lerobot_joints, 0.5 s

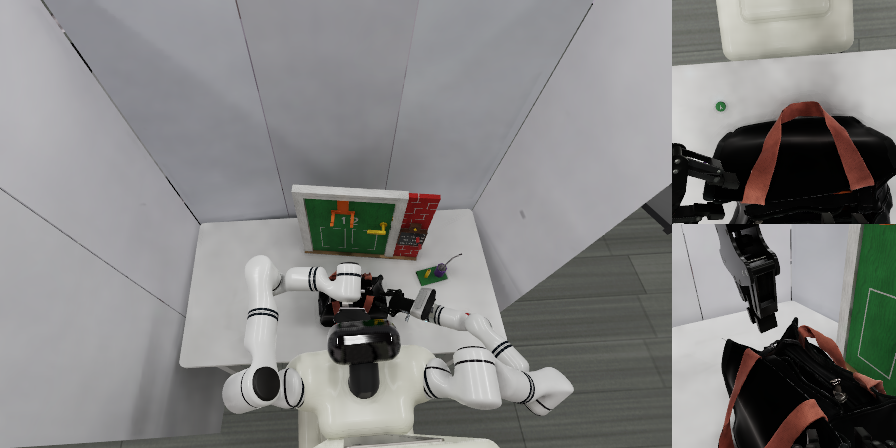R joints -10 83 -119 -107 -78 -33 106, 286 -104 174, 45 74 -50, 86 -51 1, 34. L joints -85 -99 121 99 110 106 -92, 283 16 247, 20 -1 -98, 9 100 1, 18. Camera -85 50 1371, 49 -1 -87, -6 -100 -2
{"right_j1.pos": -10.5, "right_j2.pos": 82.6, "right_j3.pos": -118.8, "right_j4.pos": -106.8, "right_j5.pos": -77.8, "right_j6.pos": -33.2, "right_j7.pos": 106.3, "right_grip.pos": 57, "left_j1.pos": -84.6, "left_j2.pos": -98.8, "left_j3.pos": 121.3, "left_j4.pos": 99.2, "left_j5.pos": 109.8, "left_j6.pos": 106.0, "left_j7.pos": -91.8, "left_grip.pos": 30}

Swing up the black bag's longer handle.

{"right_j1.pos": -10.5, "right_j2.pos": 82.7, "right_j3.pos": -118.9, "right_j4.pos": -106.8, "right_j5.pos": -77.8, "right_j6.pos": -33.5, "right_j7.pos": 106.5, "right_grip.pos": 59, "left_j1.pos": -84.6, "left_j2.pos": -98.8, "left_j3.pos": 121.2, "left_j4.pos": 99.2, "left_j5.pos": 109.7, "left_j6.pos": 106.0, "left_j7.pos": -91.9, "left_grip.pos": 30}
